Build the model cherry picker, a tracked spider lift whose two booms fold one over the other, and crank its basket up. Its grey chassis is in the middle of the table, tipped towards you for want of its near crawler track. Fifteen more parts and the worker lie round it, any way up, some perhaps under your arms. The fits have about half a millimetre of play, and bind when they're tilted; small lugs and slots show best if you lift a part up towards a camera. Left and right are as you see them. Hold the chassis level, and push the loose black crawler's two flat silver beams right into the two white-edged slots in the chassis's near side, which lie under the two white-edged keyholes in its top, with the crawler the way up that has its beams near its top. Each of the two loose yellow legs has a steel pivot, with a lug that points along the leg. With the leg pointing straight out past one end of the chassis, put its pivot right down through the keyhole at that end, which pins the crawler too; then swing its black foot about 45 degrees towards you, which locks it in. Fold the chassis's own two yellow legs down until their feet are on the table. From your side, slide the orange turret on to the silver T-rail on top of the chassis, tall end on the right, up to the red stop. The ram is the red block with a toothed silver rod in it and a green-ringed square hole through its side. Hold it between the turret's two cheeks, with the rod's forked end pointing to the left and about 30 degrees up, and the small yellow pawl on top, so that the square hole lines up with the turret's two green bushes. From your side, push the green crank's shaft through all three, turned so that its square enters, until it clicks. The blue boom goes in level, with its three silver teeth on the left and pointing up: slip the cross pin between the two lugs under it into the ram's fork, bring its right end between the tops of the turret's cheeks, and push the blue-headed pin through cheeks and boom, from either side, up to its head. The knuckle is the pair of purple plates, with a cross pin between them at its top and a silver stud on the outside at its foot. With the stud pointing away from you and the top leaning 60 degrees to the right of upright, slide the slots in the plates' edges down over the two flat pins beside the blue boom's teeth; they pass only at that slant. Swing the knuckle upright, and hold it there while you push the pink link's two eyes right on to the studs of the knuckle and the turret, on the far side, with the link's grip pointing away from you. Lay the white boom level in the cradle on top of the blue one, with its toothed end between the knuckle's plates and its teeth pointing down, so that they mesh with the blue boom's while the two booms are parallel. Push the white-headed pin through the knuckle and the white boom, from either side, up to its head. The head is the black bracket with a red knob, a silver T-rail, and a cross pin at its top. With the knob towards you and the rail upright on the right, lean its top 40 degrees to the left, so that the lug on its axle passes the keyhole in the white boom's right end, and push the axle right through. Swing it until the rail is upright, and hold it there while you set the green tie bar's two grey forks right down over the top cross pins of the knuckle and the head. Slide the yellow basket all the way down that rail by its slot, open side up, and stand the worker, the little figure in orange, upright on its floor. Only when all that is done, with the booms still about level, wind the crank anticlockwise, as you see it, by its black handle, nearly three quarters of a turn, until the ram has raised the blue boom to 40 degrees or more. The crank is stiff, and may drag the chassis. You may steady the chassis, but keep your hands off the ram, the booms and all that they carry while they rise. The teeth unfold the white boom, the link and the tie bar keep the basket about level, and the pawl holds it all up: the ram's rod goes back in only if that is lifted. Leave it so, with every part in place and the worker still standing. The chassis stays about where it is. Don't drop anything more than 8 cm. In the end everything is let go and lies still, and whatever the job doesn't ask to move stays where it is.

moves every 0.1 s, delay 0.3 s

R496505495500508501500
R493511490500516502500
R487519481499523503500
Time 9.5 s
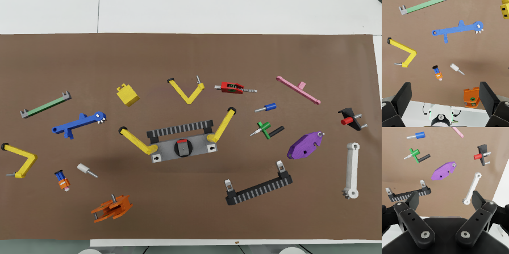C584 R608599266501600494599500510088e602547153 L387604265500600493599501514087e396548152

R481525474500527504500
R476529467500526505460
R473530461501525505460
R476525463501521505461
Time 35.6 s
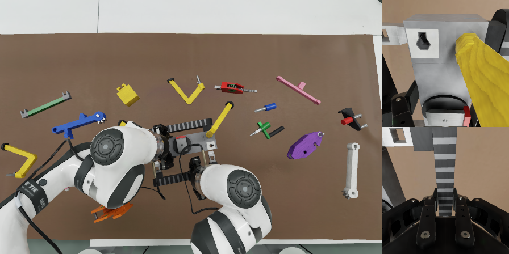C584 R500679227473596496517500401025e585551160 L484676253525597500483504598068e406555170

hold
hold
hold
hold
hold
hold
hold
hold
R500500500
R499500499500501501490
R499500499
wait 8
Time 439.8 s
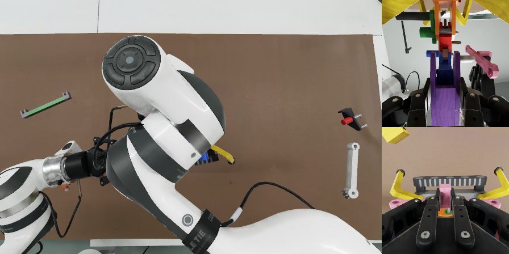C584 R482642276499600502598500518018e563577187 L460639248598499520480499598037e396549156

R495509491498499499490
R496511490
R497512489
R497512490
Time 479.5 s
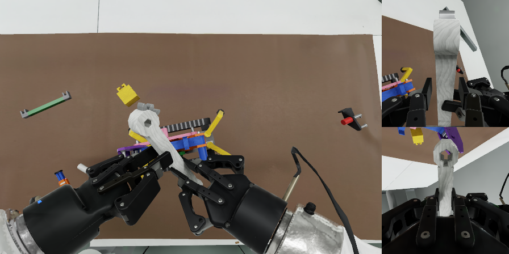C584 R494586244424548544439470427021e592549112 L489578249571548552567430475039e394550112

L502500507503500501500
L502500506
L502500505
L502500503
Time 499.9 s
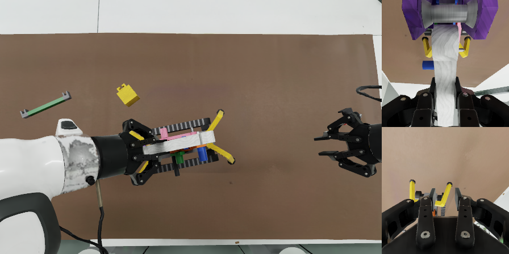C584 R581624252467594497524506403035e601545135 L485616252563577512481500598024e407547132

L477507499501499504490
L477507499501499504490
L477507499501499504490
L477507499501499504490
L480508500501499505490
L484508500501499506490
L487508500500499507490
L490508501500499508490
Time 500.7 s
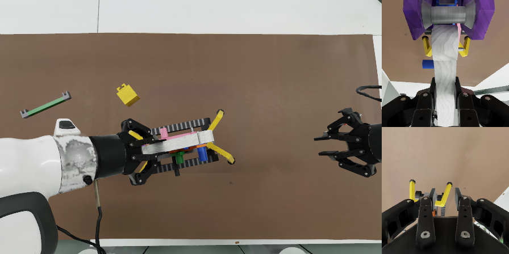C584 R581624252467594497524506403035e601545135 L485616252563577512481500598024e407547132

L494508502500499509490
L497507503500499509490
L499506505499498509490
L502505507499497508490
L501504508499497507490
L503502510499497506490
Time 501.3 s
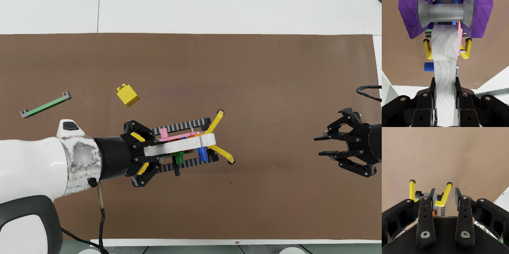C584 R581624252467594497524506403035e601545135 L486617251560579511483499599024e407547132

L504501511500497506490
L504500512500497505490
L506499513500497505490
L507499513500497505490
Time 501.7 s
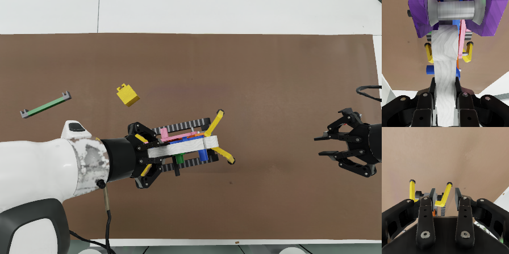C584 R581624252467594497524506403035e601545135 L487618250557582510484499599024e408547132

L506499513500497504490
L504499513500497504490
L502499513500497503490
L500499513500497503490
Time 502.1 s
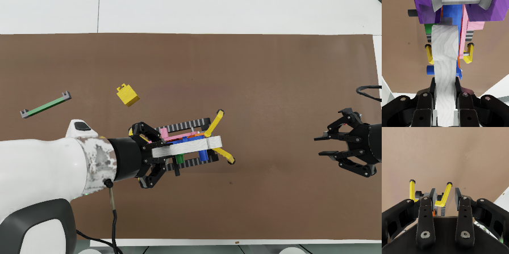C584 R581624252467594497524506403035e601545135 L489618250555583510484499599024e408547134

L499499512501497503490
L499499511501497503490
L500498510501497502490
L501499507
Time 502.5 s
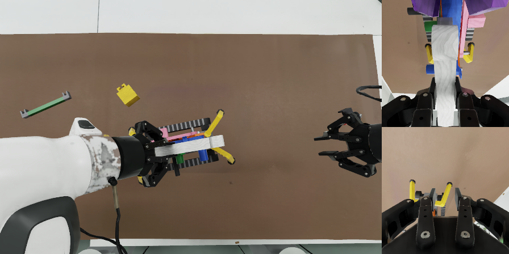C584 R581624252467594497524506403035e601545135 L489618251554584509484499599024e408547135

L501500504
hold
hold
hold
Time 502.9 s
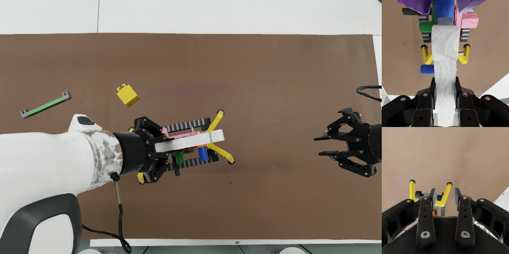C584 R581624252467594497524506403035e601545135 L489618254552585511482498598024e408547136

L498500502500493500490
L497499505500487500490
L497500503500488500490
L494502502500486501490
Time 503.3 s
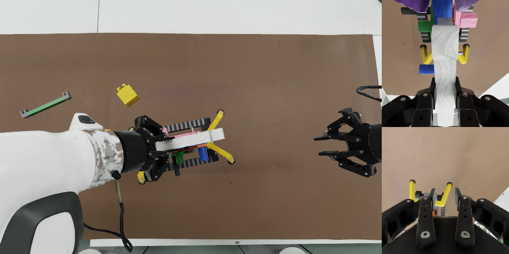C584 R581624252467594497524506403035e601545135 L490618254552584512480498598024e408547137

L491503502500483501490
L489503503500480502490
L488503502501478502490
L488502498501484502490
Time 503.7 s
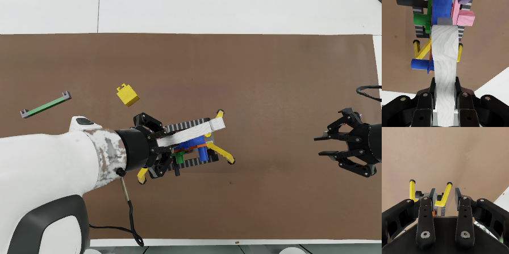C584 R581624252467594497524506403035e601545135 L490617257551584519466500594024e409547137

L488502494502490502490
L487501493502495502490
L488501493502497502490
L489501493501498502490
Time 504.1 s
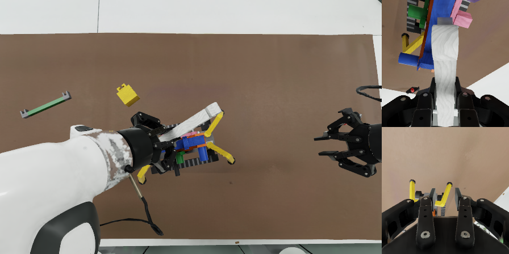C584 R581624252467594497524506403035e601545135 L491617260548584526451500587024e410547136

L490502493501498502490
L491501493
L493500494
L496499496
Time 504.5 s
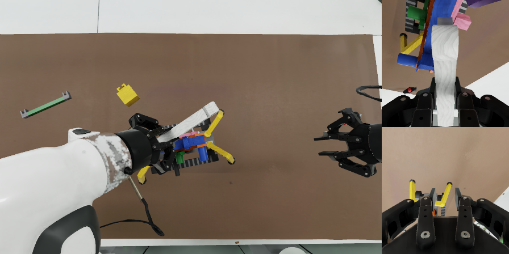C584 R581624252467594497524506403035e601545135 L489618259546584527450500586024e411548134

hold
hold
L502500502
L503500502
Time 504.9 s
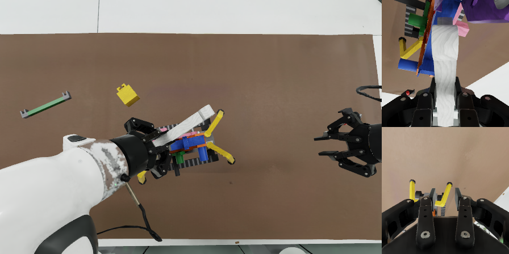C584 R581624252467594497524506403035e601545135 L487618258544585529449497586024e411548131

L503500502
L504500501
L504500501
L503500502
L503500502
L503501502
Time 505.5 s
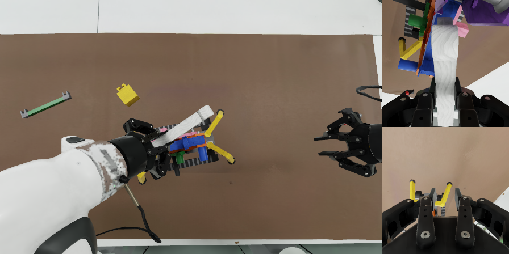C584 R581624252467594497524506403035e601545135 L487618258544585529448498586024e411548130

L503500502
L503500502
L503499501
L502498501
L502499500
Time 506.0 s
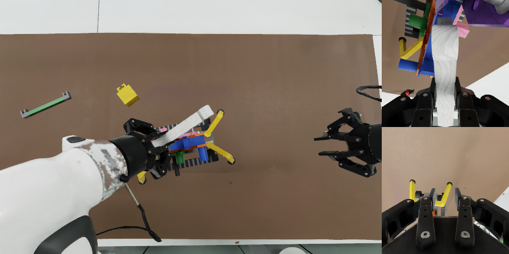C584 R581624252467594497524506403035e601545135 L487618258545585529448498586024e411548131

hold
hold
hold
hold
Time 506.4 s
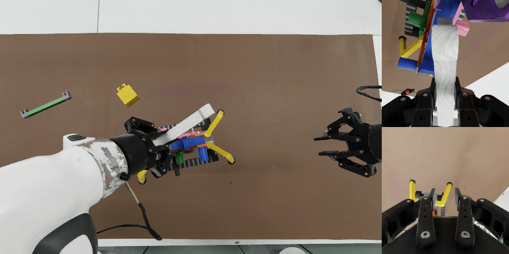C584 R581624252467594497524506403035e601545135 L487618258545585529448499586024e411548131

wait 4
L497500499
L495500499
L494500498
L492501497
L491501496
L490502495
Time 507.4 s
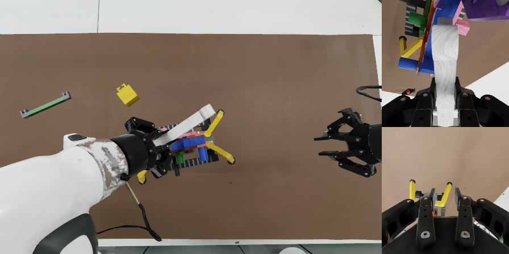C584 R581624252467594497524506403035e601545135 L487618258545584529449498586024e411548131

L490502494
L489502493
L491502493
L492501492
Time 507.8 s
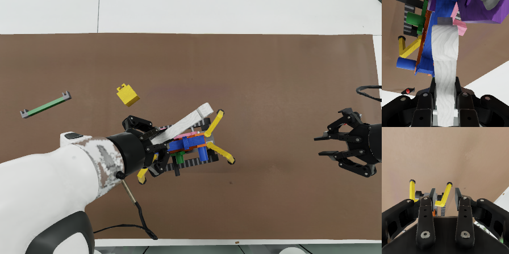C584 R581624252467594497524506403035e601545135 L486617259546584529449498586024e411548131

L493501492
L494501492
L494501492
L494501492
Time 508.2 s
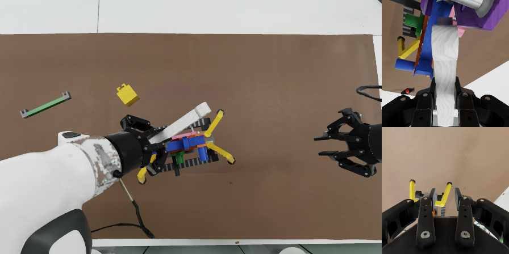C584 R581624252467594497524506403035e601545135 L485618259546584529449499586024e410548131

L494500492
L495499493
L496498495
L497499497
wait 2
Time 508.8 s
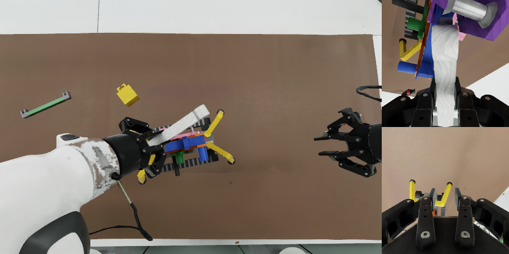C584 R581624252467594497524506403035e601545135 L484618257545584528449499586024e410548130

hold
L501501502
L501501502
hold
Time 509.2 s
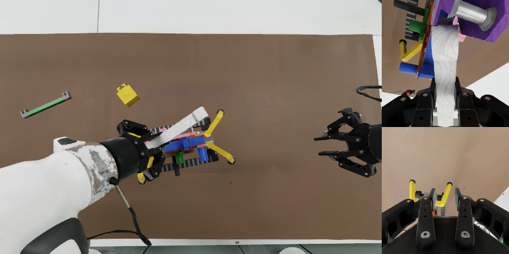C584 R581624252467594497524506403035e601545135 L483618257545585529449498586024e411548128

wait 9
L501499502
L500498503
L499498505
L498498505501503500490
L497498506501505500490
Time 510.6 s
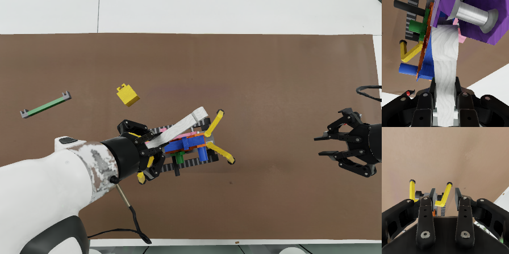C584 R581624252467594497524506403035e601545135 L483618257545585528449499586024e411548129

L497498504501508500490
L498498502500510500490
L498498499500511500490
L497498499500512500490
L496498498500512500490
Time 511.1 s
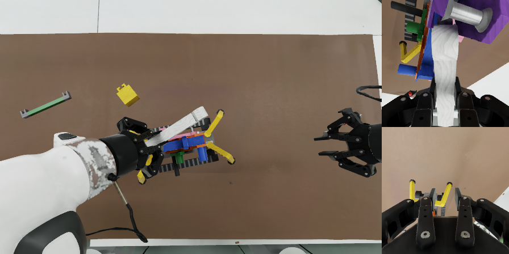C584 R581624252467594497524506403035e601545135 L483618258546585526454498589024e410548130

L495498497501512500490
L494498497501512500490
L493498496501512500490
L493499496501511501490
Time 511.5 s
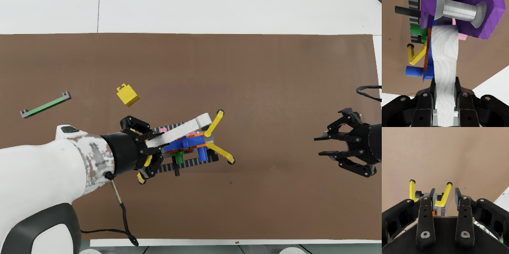C584 R581624252467594497524506403035e601545135 L484618256550584520464499593024e409547132

L492499496501511501490
L492499496501511501490
L492499495501512500490
L490499496500507500490
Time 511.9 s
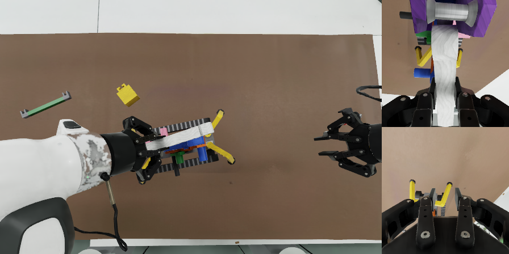C584 R581624252467594497524506403035e601545135 L484618254552584515475498597024e408547133

L490498496500502500490
L490498497
L489498497
L487498496
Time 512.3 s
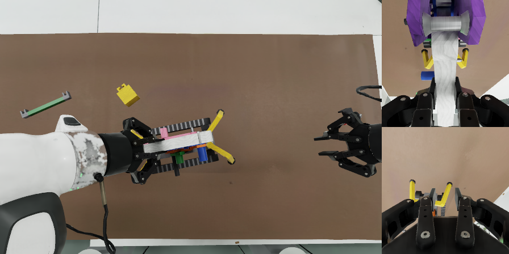C584 R581624252467594497524506403035e601545135 L483618253553584511483498598024e408547134

L486498495501499500490
L487498495
L489498494
L492498493
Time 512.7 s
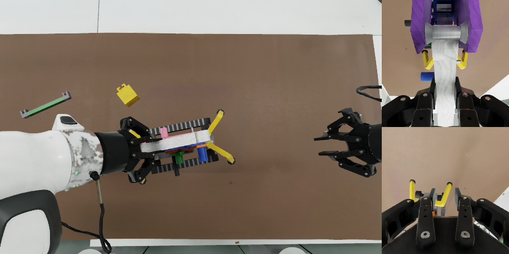C584 R581624252467594497524506403035e601545135 L481618253553584510482499598024e407547134

L492498493
L492498493
L492498493
L493498494
L496498495
L499499496
